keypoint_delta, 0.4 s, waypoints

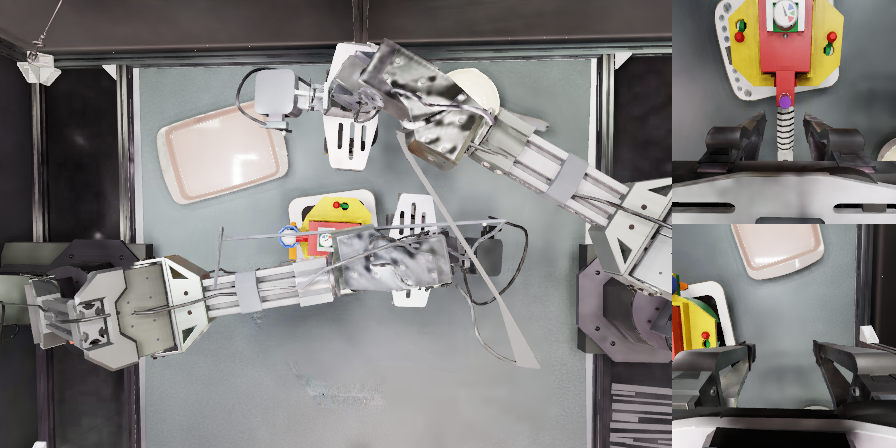R -29 608 126, -27 96 1, 4 0 100, 53. L 56 643 -50, -12 99 0, 5 1 100, 37. Camera 773, -6 100 -3, 100 6 0

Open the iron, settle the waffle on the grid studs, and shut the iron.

R500500500500500496500500504 L500513501500500504500500495
